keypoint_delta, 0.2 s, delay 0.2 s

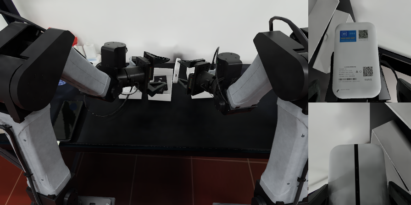R 77 473 520, -66 23 71, -10 92 -39, 62. L 18 452 493, 84 29 46, 12 -92 37, 81. Camera 563, -2 78 63, 100 3 0

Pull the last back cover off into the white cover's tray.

R494492500489526478497452513 L501501508493493511496503512
